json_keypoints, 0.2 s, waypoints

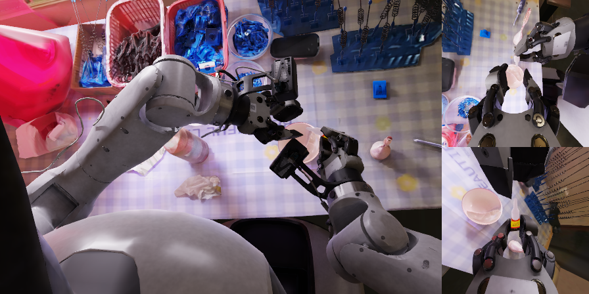R 297 -186 111, 81 22 -55, 57 -57 60, 18. L 307 -123 155, -8 -75 -66, -97 -10 23, 28. Camera 136 -181 861, 18 27 -95, 4 -96 -26
{"right": {"points": [200.2, -212.4, 177.3, 286.1, -175.1, 100.0, 307.4, -196.4, 122.6]}, "left": {"points": [316.7, -33.3, 233.4, 283.6, -125.6, 160.1, 330.5, -121.0, 149.1]}}

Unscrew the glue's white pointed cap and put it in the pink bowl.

{"right": {"points": [200.1, -212.4, 177.3, 291.1, -180.1, 105.3, 302.4, -191.4, 117.3]}, "left": {"points": [313.9, -44.1, 223.9, 282.3, -138.6, 152.9, 327.2, -130.5, 138.2]}}
